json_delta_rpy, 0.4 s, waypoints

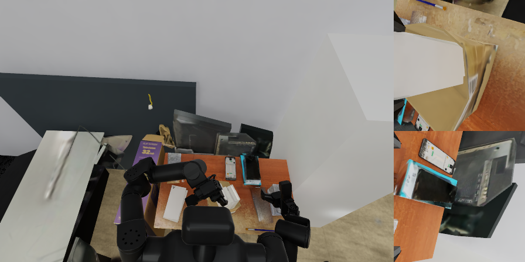R 365 -337 197, 81 18 -56, 26 -96 6, 107. L 308 -83 208, 22 -41 -89, 90 44 2, 84. Camera -86 23 1310, 57 3 -82, 6 -100 1

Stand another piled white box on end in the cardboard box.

{"left": {"position": {"x": -0.5, "y": -9.4, "z": -45.3}, "rotation": {"roll": 2.8, "pitch": 2.5, "yaw": 0.0}, "grip": 0.39}}
